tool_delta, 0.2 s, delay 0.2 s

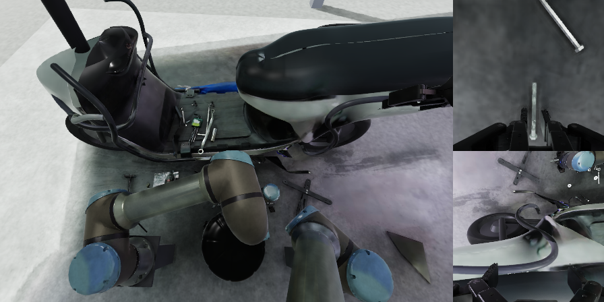R 423 338 293, 1 88 47, -100 -1 3, 88. L 247 1109 205, 17 99 3, -19 0 98, 20. Camera 1131, -1 89 45, 100 1 0

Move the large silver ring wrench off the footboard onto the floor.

L497503469500500499499
